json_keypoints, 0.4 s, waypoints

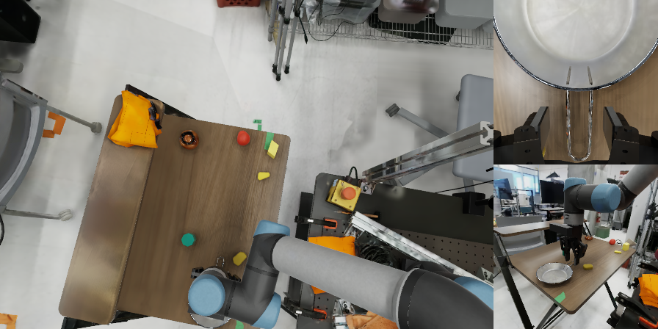R 588 90 45, 0 0 -100, 100 0 0, 43. Camera 537 -76 1025, 4 -17 -98, -98 -21 0
{"arm": {"points": [588.5, 89.4, 165.2, 556.4, 89.7, 45.3, 619.8, 89.8, 45.0]}}

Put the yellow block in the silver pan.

{"arm": {"points": [580.3, 48.8, 225.2, 543.9, 49.2, 105.1, 616.9, 49.3, 105.2]}}
